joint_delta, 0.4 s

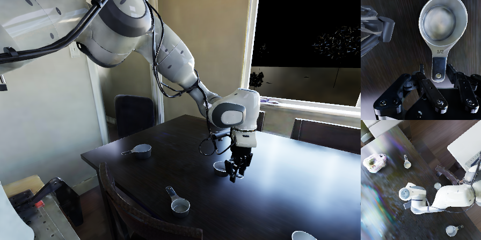R joints 7 63 -30 -84 40 135 65, 650 -213 32, -3 0 -100, 97 -25 -3, 48. Camera 69 -423 478, 71 62 -33, 65 -76 -1

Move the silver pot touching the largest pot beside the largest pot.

R501490501491504513489452
